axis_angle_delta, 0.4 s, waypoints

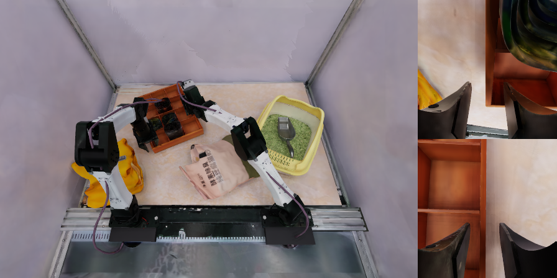R 553 97 50, 74 34 -58, 43 -90 1, 39. L 325 280 37, 3 1 -100, 43 -90 1, 39. Camera -117 -26 874, 50 3 -87, 0 -100 -4

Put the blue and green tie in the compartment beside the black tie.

right position: 0.4 0.5 0.0; rotation: 0.54 -0.74 0.40 2.7; gripper: 3.9
left position: 0.4 0.2 0.3; rotation: 0.78 -0.63 0.01 2.1; gripper: 3.9
